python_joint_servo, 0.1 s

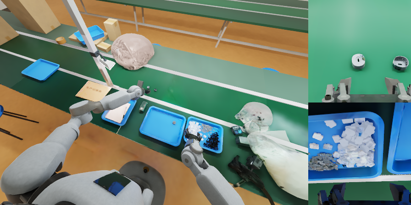R joints -28 28 -39 122 -86 16 -60, 495 -236 132, 71 0 -71, 1 100 0, 69. L joints 16 -57 36 -59 -85 28 -31, 752 255 31, 67 3 -74, 6 -100 0, 55. Camera 171 -101 922, 46 23 -86, 42 -91 -2
right.servo_j([-0.495, 0.497, -0.674, 2.125, -1.495, 0.273, -1.045])
right.gripper.move(0.069)
left.servo_j([0.288, -0.993, 0.622, -1.029, -1.490, 0.485, -0.543])
left.gripper.move(0.055)

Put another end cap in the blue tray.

right.gripper.move(0.070)
left.servo_j([0.252, -1.013, 0.666, -0.961, -1.504, 0.472, -0.506])
left.gripper.move(0.054)
